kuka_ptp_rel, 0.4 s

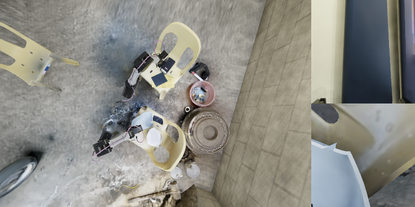R joints 49 109 59 -44 -4 102, 182 -58 91, -10 0 -99, -79 -61 8, 61. L joints 69 125 63 -10 -2 -6, 143 672 22, 7 28 -96, 96 -27 0, 43. Camera 309 198 1494, -2 4 -100, 90 43 0

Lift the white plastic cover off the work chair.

R: PTP_REL {A1 0.00, A2 0.00, A3 0.00, A4 -0.09, A5 0.00, A6 0.00}
R: GRIP(61.1)
L: PTP_REL {A1 0.06, A2 0.09, A3 -0.14, A4 0.63, A5 0.03, A6 0.03}
L: GRIP(42.3)
